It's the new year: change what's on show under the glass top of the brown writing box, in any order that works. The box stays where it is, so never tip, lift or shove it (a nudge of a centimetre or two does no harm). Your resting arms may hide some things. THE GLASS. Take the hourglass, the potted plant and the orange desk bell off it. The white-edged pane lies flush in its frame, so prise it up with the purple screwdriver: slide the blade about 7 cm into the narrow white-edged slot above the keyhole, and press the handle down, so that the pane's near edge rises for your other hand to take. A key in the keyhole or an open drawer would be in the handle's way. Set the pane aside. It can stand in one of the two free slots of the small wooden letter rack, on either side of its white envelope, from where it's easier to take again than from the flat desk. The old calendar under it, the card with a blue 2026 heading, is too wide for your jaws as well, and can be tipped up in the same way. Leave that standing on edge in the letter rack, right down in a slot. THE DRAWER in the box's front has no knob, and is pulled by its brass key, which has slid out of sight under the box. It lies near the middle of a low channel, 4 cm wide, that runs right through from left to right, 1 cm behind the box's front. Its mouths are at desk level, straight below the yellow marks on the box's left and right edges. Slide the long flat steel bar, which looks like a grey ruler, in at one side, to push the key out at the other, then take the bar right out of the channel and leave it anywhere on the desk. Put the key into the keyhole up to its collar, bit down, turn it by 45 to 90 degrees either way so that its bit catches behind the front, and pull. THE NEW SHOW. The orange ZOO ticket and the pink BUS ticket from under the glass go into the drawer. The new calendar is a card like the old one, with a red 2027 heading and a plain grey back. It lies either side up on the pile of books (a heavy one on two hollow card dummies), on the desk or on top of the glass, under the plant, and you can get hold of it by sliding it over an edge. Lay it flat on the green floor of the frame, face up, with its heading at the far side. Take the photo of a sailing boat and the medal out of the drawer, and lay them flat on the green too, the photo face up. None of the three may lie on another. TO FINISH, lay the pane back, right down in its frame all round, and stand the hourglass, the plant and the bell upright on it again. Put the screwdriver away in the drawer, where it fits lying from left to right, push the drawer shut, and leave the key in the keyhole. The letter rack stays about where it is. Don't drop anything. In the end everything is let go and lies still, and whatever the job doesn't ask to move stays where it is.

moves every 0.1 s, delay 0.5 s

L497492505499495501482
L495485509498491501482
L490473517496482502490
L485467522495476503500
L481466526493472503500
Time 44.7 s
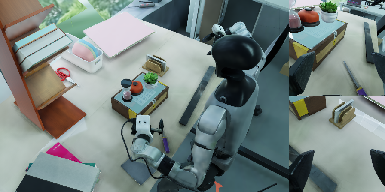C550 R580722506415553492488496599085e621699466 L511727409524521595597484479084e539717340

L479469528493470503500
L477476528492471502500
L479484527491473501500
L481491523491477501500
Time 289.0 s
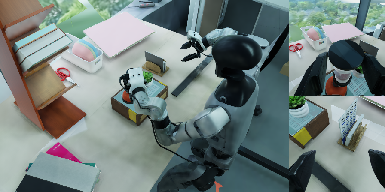C550 R550720491419558502505503600080e622687468 L496695442481516597598499519046e524720384

L495521499
L494516499
L494508499
L495503499
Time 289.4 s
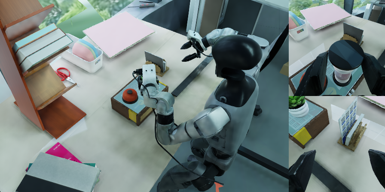C550 R550720491419558502505504600080e622687468 L507706447491533594600500510046e525721384

L495501499
L495502499
L495502498
L495502498
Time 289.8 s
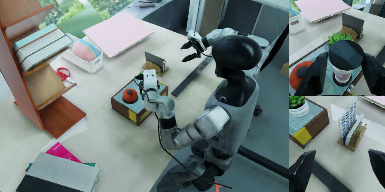C550 R550720491419558502505504600080e622687468 L508714447491535593600500509046e529724381

L495501498
L496500499
hold
hold
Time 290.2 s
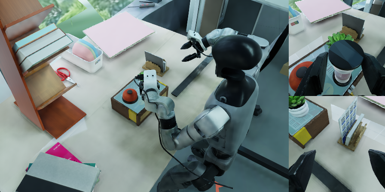C550 R550720491419558502505504600080e622687468 L507714448491535593600500509046e530725381

hold
hold
L500500500500500500522
L500500500500500500522
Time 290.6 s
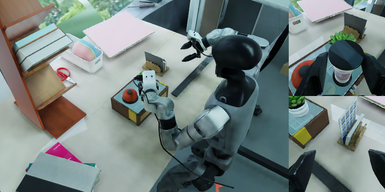C550 R550720491419558502505504600080e622687468 L506714447490535593599500511046e530725381

L501500500500500499519
hold
hold
hold
hold
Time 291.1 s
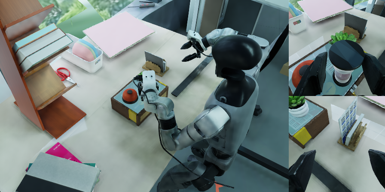C550 R550720491419558502505504600080e622687468 L506714447489535593599500511055e530725381

hold
hold
L501497491
L502493482
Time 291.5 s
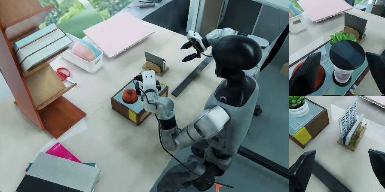C550 R550720491419558502505504600080e622687468 L506714447490535593599499511066e530725381

L504488472
L506485468
L495489468499497504500
L484496470498494508500
L468517475497488512500
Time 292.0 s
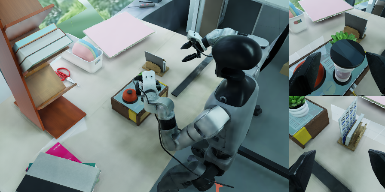C550 R550720491419558502505504600080e622687468 L506713446489535593599500512066e529725380

L456532478497484515500
L450536474497482508500
L452528469496484502500
L462514462494490494500
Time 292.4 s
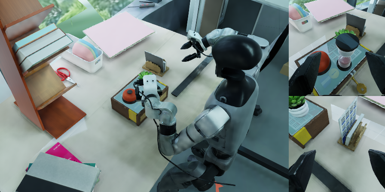C550 R550720491419558502505504600080e622687468 L505709435485535593599504514066e527724374

L472505456490495488500
L484497459490500486500
L491494464492502485500
L496495472494502487500
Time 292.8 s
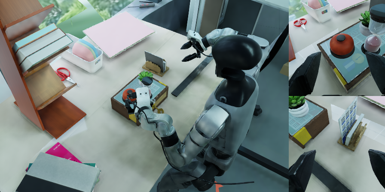C550 R550720491419558502505504600080e622687468 L492720427467536587594514530066e533727365

L496494477495502490500
L498497488497501494500
L498498493499500497500
L500499498
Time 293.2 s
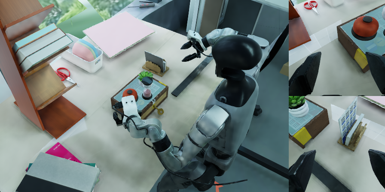C550 R550720491419558502505504600080e622687468 L482721413466550580594509534066e528722359

L499499498
L499499497
L499499498
L499499498
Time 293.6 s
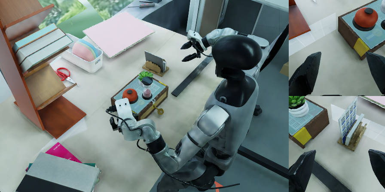C550 R550720491419558502505504600080e622687468 L481720406473558577595501532066e523716354

L499500498
hold
hold
hold
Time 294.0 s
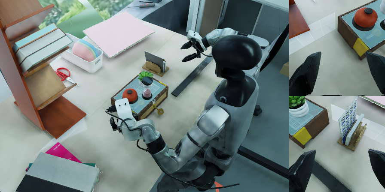C550 R550720491419558502505504600080e622687468 L481720406474558577595500532066e523715354

hold
hold
hold
hold
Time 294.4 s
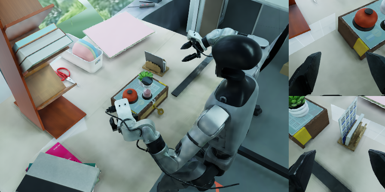C550 R550720491419558502505504600080e622687468 L481719406474557578595500532066e523715354

hold
hold
hold
hold
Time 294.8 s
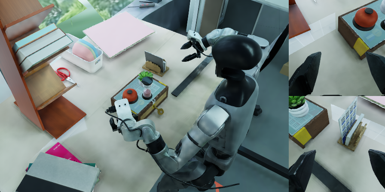C550 R550720491419558502505504600080e622687468 L481719406474558577595500532066e523715354

hold
hold
hold
hold
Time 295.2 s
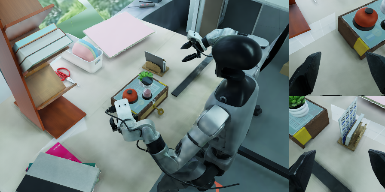C550 R550720491419558502505504600080e622687468 L481719406474558577595500532066e523715354

done
